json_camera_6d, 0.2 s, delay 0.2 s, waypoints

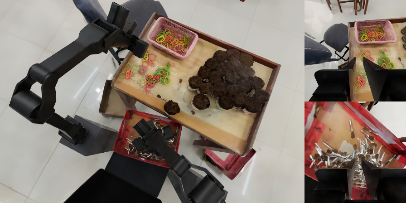R 7 179 842, -2 10 100, 93 -36 5, 15. L -82 -256 696, 32 -29 90, 84 53 -13, 17. Camera 921, 1 -24 -97
{"right": {"position": [0.007, 0.179, 0.842], "rotation": [-0.368, -0.926, 0.083, 0.930, -0.365, 0.050], "gripper": 0.015}, "left": {"position": [-0.082, -0.256, 0.696], "rotation": [0.438, -0.800, -0.411, 0.841, 0.526, -0.128], "gripper": 0.017}}

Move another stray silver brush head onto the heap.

{"right": {"position": [-0.043, 0.124, 0.872], "rotation": [-0.257, -0.946, -0.199, 0.966, -0.259, -0.016], "gripper": 0.016}, "left": {"position": [-0.083, -0.256, 0.697], "rotation": [0.438, -0.800, -0.410, 0.841, 0.526, -0.126], "gripper": 0.017}}
